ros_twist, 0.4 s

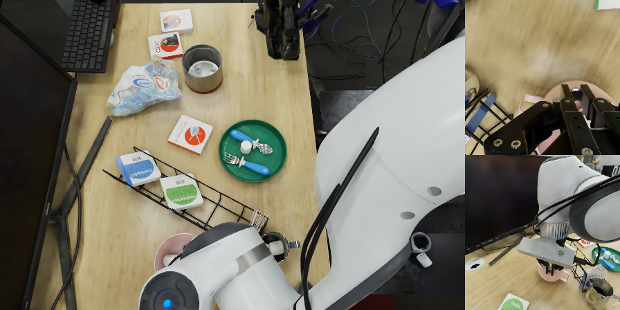R 521 287 107, -1 -1 -100, 93 36 -1, 15. Camera 454 275 851, 0 -37 -93, -100 1 0

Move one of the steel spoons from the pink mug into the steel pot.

twist: {linear: {x: -0.002, y: 0.000, z: 0.001}, angular: {x: 0.00, y: -0.01, z: 0.00}}
gripper: {position: 0.000}
